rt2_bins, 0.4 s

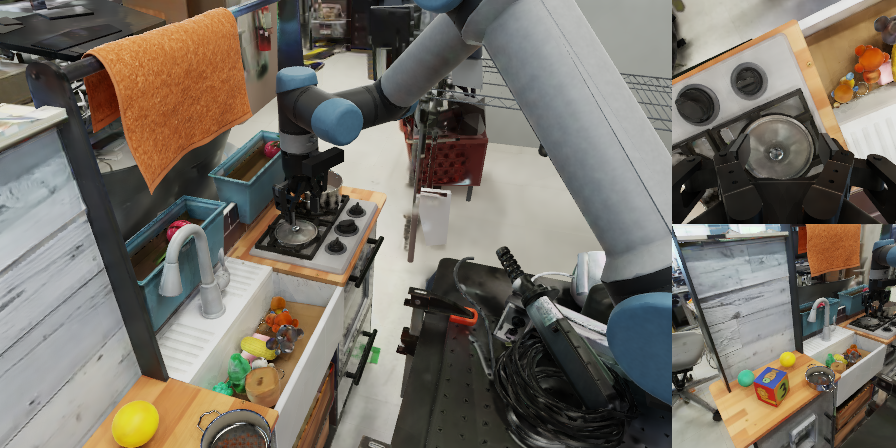R 656 -279 107, -1 0 -100, 36 93 0, 62. Camera 276 515 664, 30 -78 -56, -93 -36 0

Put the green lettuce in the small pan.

0 128 128 128 128 128 128 69
